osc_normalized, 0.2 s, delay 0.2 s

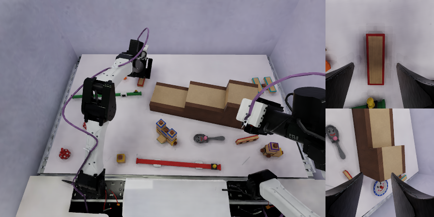R 185 -226 305, 64 51 -57, 75 -28 60, 45. L 561 168 40, 58 -9 -81, -17 -99 -1, 70. Camera -110 32 836, 51 2 -86, 1 -100 -2

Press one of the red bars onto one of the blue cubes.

[0.000, 0.000, 0.000, 0.000, 0.000, 0.000, -0.12, -0.004, 0.000, -0.014, 0.001, 0.005, 0.000, -0.70]
